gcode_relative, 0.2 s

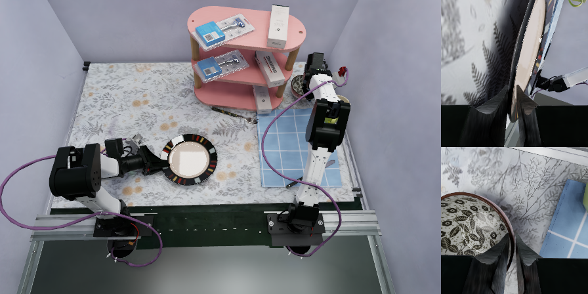R 536 -439 45, 35 -51 -79, -93 -26 -25, 7. L 228 171 18, 39 -83 -40, 17 -36 92, 9. Camera -186 -13 970, 46 -3 -89, -2 -100 2

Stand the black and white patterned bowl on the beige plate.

T1 G91 G1 X-1.3 Y0.4 Z18.8 A0.0 B0.4 C0.0 S0.0
T2 G91 G1 X0.0 Y0.0 Z0.0 A0.0 B0.0 C0.0 S0.0
